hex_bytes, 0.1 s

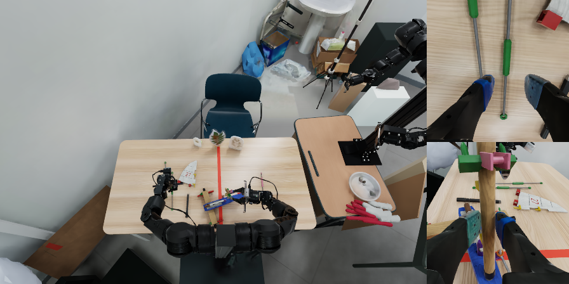R 94 1181 347, -99 6 9, 9 -8 99, 13. L -241 1273 412, -1 99 11, 99 0 10, 32. Camera 1329, 1 87 50, 100 -1 0

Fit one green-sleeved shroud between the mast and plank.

800800800800800800FFF7FC7FF7FC800800800A82
